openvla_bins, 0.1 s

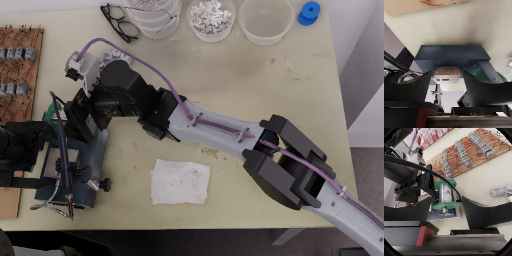R -254 -24 827, -94 1 34, 23 -72 66, 86. L -300 76 827, 17 34 92, 10 -94 33, 87. Camera 848, -11 -35 -93

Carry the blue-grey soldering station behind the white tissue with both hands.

128 128 128 128 128 128 254 128 128 128 128 128 128 255
